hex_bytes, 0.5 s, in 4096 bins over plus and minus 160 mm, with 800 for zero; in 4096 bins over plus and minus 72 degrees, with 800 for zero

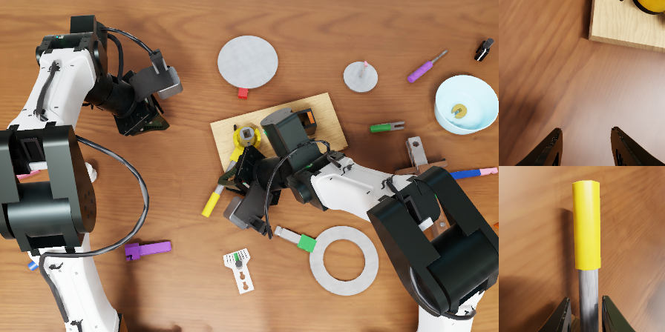R -41 866 274, -74 67 8, -62 -72 31, 18. L -166 827 383, 52 86 2, 36 -20 -91, 30. Camera 898, 0 94 33, 100 0 0

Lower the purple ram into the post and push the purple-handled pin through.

7B27CB7D780D7E181F9B3800800800800800800ADA
